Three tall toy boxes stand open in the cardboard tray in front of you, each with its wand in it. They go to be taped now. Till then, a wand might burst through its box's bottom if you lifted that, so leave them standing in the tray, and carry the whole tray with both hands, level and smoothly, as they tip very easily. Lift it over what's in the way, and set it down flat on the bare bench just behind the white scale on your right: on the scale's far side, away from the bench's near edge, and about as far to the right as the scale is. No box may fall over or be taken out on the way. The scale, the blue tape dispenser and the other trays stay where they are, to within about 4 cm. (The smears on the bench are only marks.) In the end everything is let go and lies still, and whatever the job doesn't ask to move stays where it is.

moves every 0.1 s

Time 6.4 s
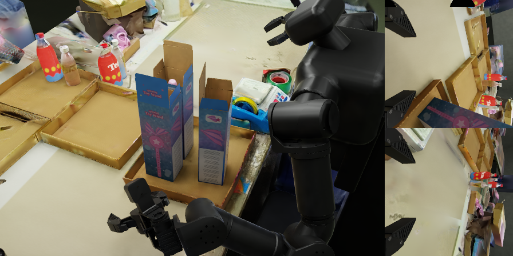C542 R578714637418557504502496600108e653698551 L454723418450558564579500561108e565706375

Le501499498
L502500501499500501500e505496494
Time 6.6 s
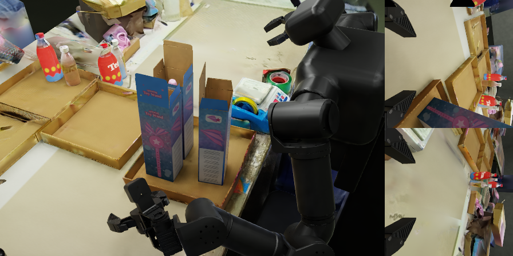C542 R578714637418557504502496600108e653698551 L454722418450558564579500561108e566706374

L504501501498500502500e510491487
L507501503498499502500e515486482
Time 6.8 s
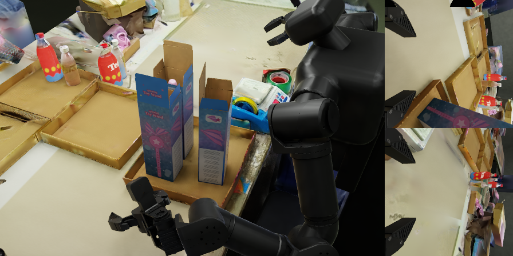C542 R578714637418557504502496600108e653698551 L454722419449558563579502562108e568703372

L510502504499499502500e518481478
L513502507499499502500e519477475
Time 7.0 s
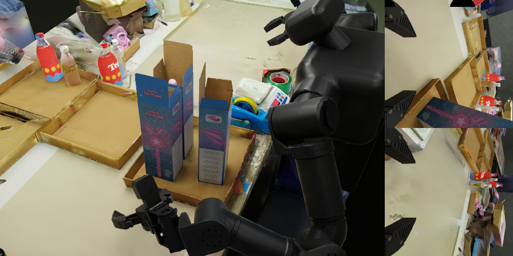C542 R578714637418557504502496600108e653698551 L456722420447557563578504563108e571699367

L515503507499498501500e519473474
L518503509500498500500e517470474
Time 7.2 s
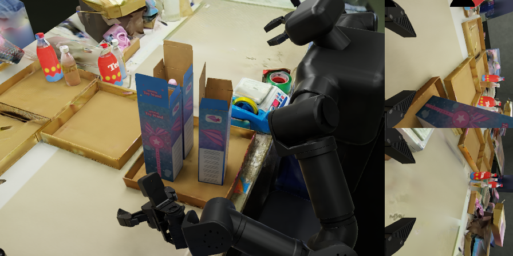C542 R578714637418557504502496600108e653698551 L459722422445556562576504565108e575694362

L519505509500497498500e515468476
L520506509501496496500e512468478
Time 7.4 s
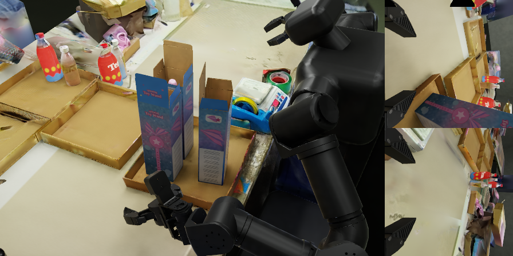C542 R578714637418557504502496600108e653698551 L462723424444556561574502567108e578687357

L521506509501496496500e510469480
L520508507500495495500e508471483
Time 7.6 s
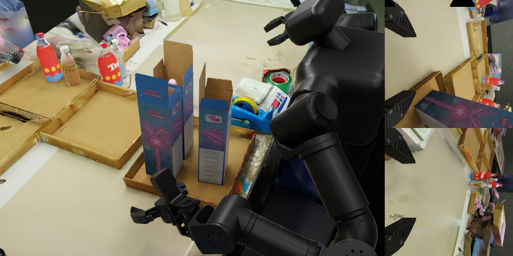C542 R578714637418557504502496600108e653698551 L466724426443557559571499570108e580681353

L518508506501496495500e505476487
L514505504501497496500e503482491
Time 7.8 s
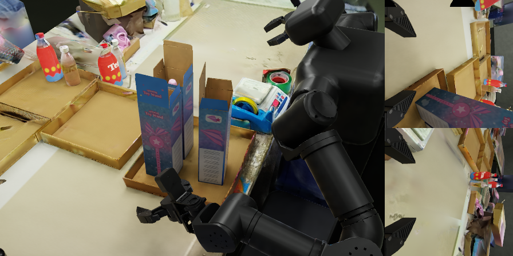C542 R578714637418557504502496600108e653698551 L469726427443559558569496572108e580677351

L509505502500498497500e501489494
L504501501e500495497
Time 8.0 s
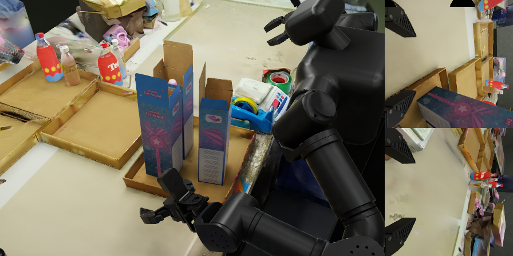C542 R578714637418557504502496600108e653698551 L471726427443560557568495573108e581675350

hold
hold
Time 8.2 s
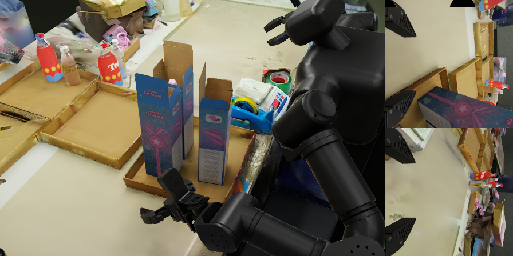C542 R578714637418557504502496600108e653698551 L471726427443560557568495573108e581675350

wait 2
R500499501e502499500
R498495502502500500500e507496501
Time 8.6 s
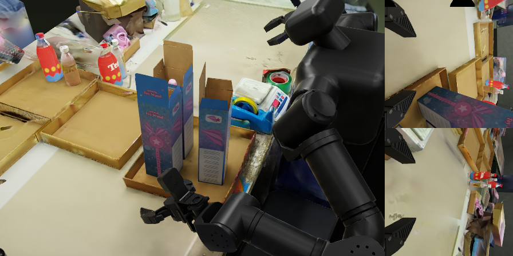C542 R578714637418557505503496600108e653698551 L471726427443560557568495573108e581675350

R497491503505501500500e514492501
R494488502506500500500e520487501
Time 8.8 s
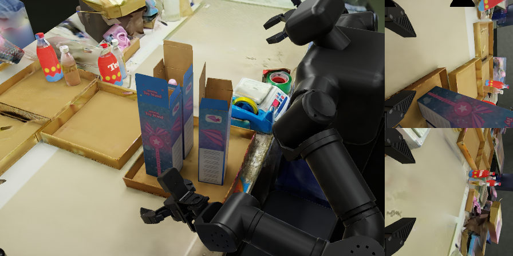C542 R576711638417556508504492600108e656696551 L471726427443560557568495573108e581675350

R490486500507500500500e524483503
R486485497507500499500e526478504
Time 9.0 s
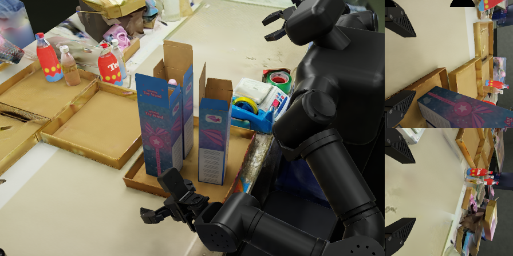C542 R574707639417555511505487599108e661692552 L471726427443560557568495573108e581675350

R482487491506499499500e527474505
R478491485504498500500e527471506
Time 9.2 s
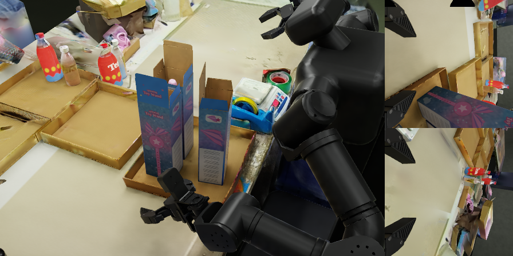C542 R569704637416553514505482598108e666687553 L471726427443560557568495573108e581675350

R475496479e525469507
R473502473e522467509
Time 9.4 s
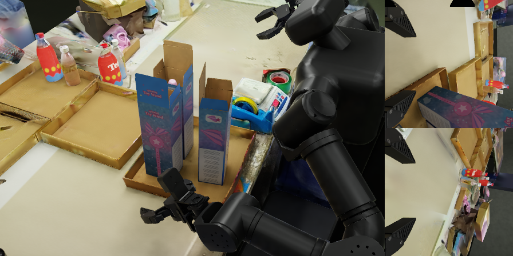C542 R563702633416552514505482598108e671680555 L471726427443560557568495573108e581675350

R473507468498499499500e519467509
R476515463495499498500e515468509
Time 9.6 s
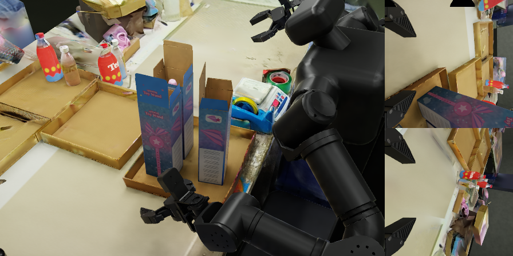C542 R558703627416552513505484598108e675674557 L471726427443560557568495573108e581675350

R480520462493499497500e511470510
R484522463493500497500e508473510
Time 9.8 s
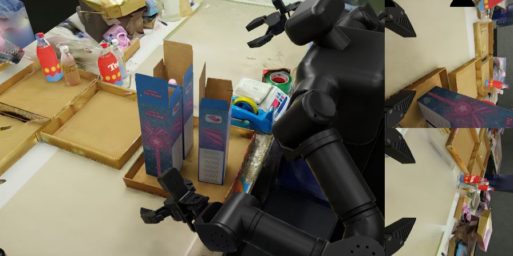C542 R553707620416554511506488599108e677668559 L471726427443560557568495573108e581675350

R489523465493501496500e505476509
R493522468493501496500e503481508
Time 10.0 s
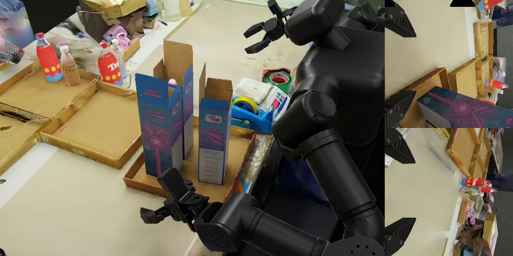C542 R551711614418556510507493600108e677664561 L471726427443560557568495573108e581675350

R496517476495500496500e501486506
R499511485497500497500e500492504
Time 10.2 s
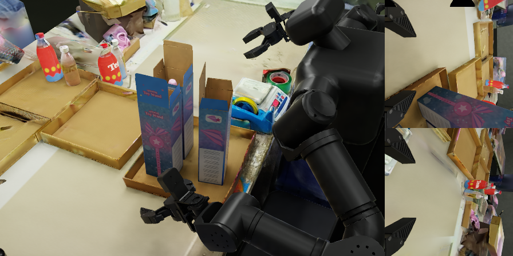C542 R550714609419558508507496600108e678661562 L471726427443560557568495573108e581675350

R500505493e500497501
R500502498
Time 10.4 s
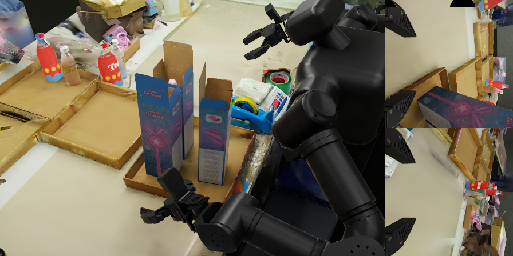C542 R550714608420559508507496600108e678661562 L471726427443560557568495573108e581675350

hold
hold
hold
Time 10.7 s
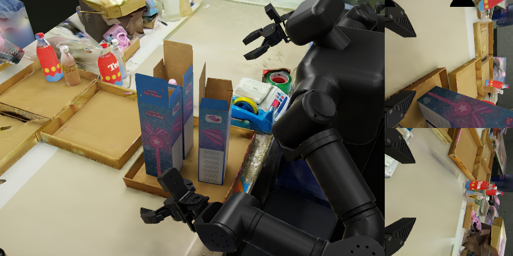C542 R550714608420559508507496600108e678661562 L471726427443560557568495573108e581675350

R494503494500501500460 L502501501500499499460
R487506489500502500460 L505501503500498499460
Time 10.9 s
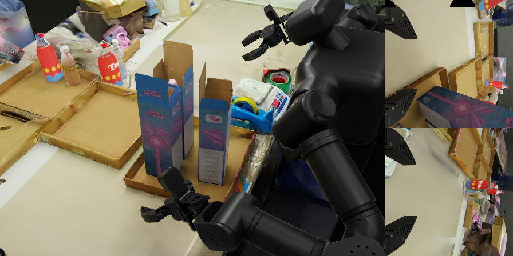C542 R549715608420559509509496600095e677661563 L471726427443560557568495573095e581675350

R471510475500503500460 L510503505500496499460
R459514465500505499460 L515505507501494497460
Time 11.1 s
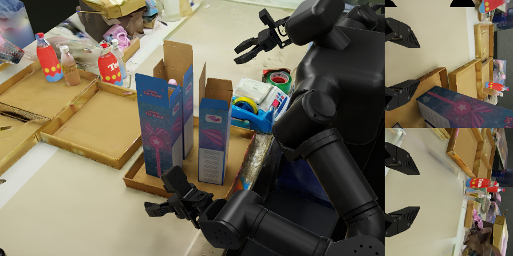C542 R543718603421559513514496599066e674662566 L473726428442560554565494576066e584675351

R452515455499504499469 L518505509502493497468
R451515453500504500480 L518505509501493497478
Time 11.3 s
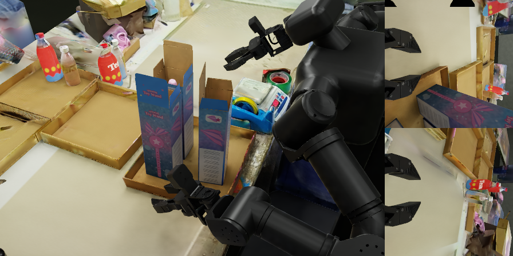C542 R533721595422560517518496598046e666661573 L476727430440561552560492579047e587676353

R459512459500503500491 L516505508501494497489
R468510465499501499500 L513503508501496498500
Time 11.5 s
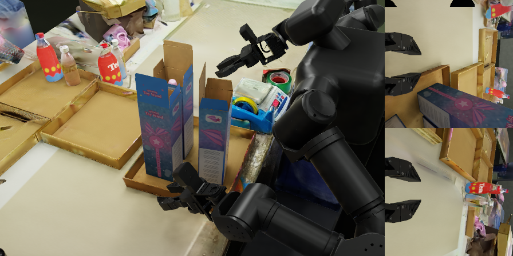C542 R525724587422560519521497598041e657660580 L479728431439561550557491582040e590677354

R470508471500502499500 L513504507501495498500
R477502480 L509503504501497498500
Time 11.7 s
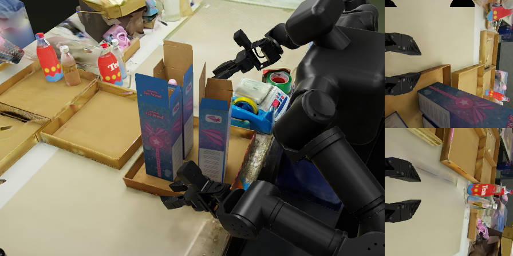C542 R521727582424562520523496597041e651663582 L481728433438562548554490583040e592677355

R468499471500502502500 L510504505501497498500
R460502462501504501500 L513504507500494498500
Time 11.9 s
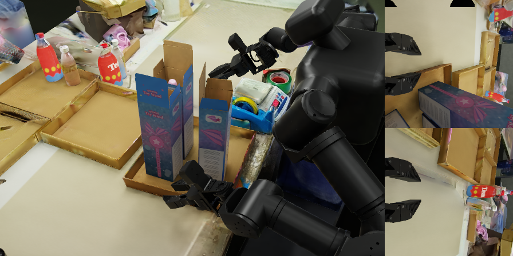C542 R516729577425562524526494596041e645674578 L483729433437562546552489585040e594677357

R451504446499504502500 L518505510501493497500
R450500445499504502500 L519505511501493497500e513493504
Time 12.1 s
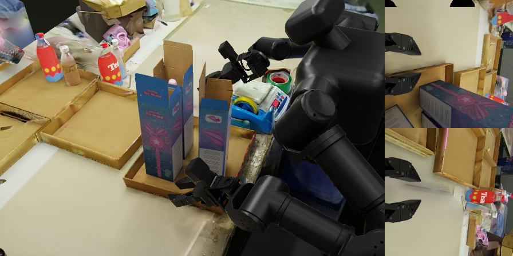C542 R506730567426562527529494595041e634688572 L486729435435563543546488588040e597677358

R452502442498504501500 L519505509501493497500e511490501
R455501446499504501500 L520505511502494497500
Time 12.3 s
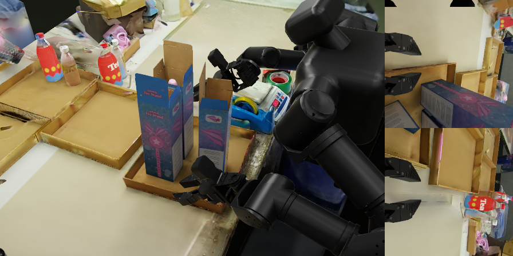C542 R497731556427562529533494594041e622698564 L490730437434564540542486590040e600676359

R459502447499503501500 L518505510501493497500
R470500462 L513503508501495498500e502493497
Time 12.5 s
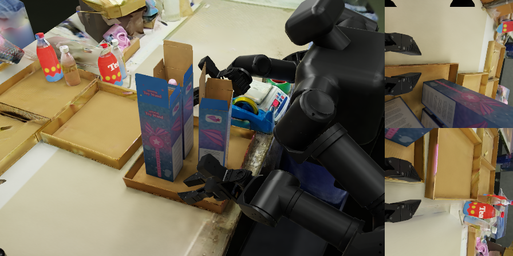C542 R490732546427562530535495594041e612702556 L493730439433564537537485592040e602675360

R481500474 L509502506501498499500e495490491
R491499491 L506504502
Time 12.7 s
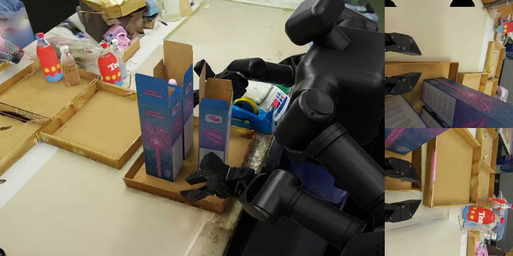C542 R487732542427562530535495594041e609704553 L494731440433564538536484592040e601674358

R496499496 L503503500
R499499501 L500502499
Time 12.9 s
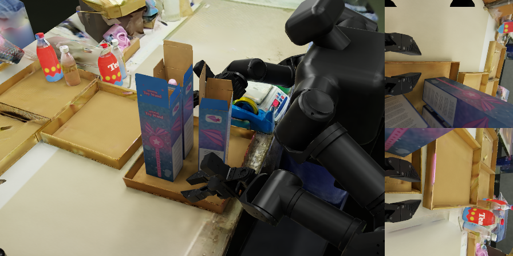C542 R487732542427562530535495594041e608704553 L495731440433565537536484592040e601673358

hold
hold
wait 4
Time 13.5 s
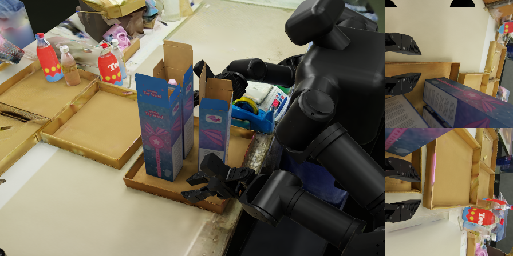C542 R487732542427562530535495594041e608704553 L495731440433565537536484592040e601673358

R500505500499501497488 L499505501500500500488
R501510500498501494488 L498510502500500500488
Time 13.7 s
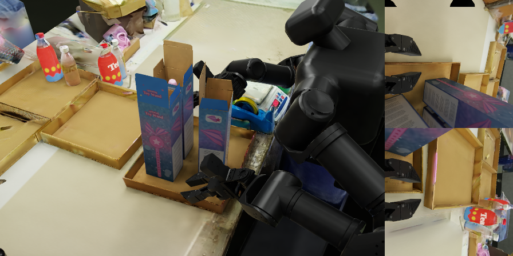C542 R487733542429564530535495593035e607704552 L494733440433565537536485592034e600674358

R502520500498501494491 L496521506500500499491
R504528501498501496500 L494529509e484516500
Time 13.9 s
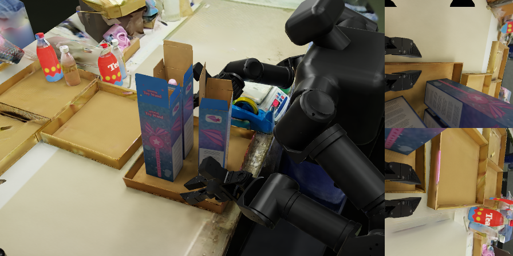C542 R487737542432567530536495593029e606704551 L493737441433565537536485592029e598677359

R505530499498500497500 L494527508e485514500
R506527499 L496524507
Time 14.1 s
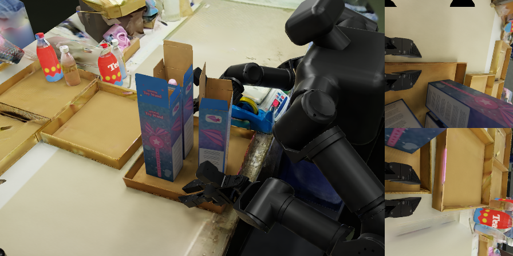C542 R488742542433568529536495593029e607705551 L492743442434565537536485592028e596680359

R504519500 L497517505
R504515499 L498512504
